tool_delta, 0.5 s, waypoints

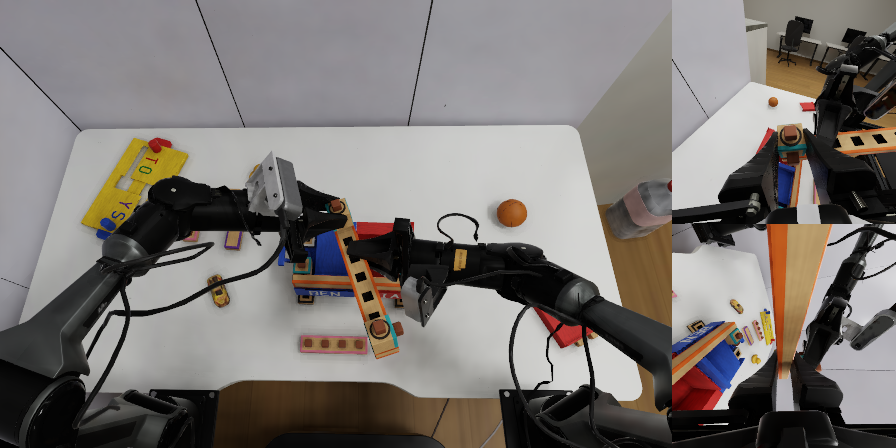R 10 597 214, -96 21 21, -16 -96 22, 15. L -24 569 267, 91 39 15, 26 -25 -93, 31. Camera 854, -3 92 40, 100 4 0

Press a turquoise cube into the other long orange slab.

R500500500500500500485 L498499501501500500469
